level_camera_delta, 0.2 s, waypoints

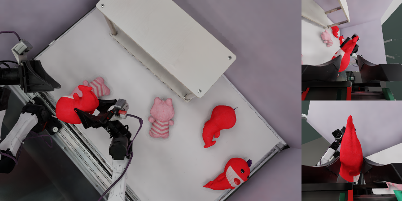R -239 843 39, -62 -36 69, 39 63 67, 61. L -332 804 101, 100 3 4, 4 -97 -23, 57. Camera 1191, 0 100 6, 100 0 0

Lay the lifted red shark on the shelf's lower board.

R501489517480490526459 L494498516514496496499
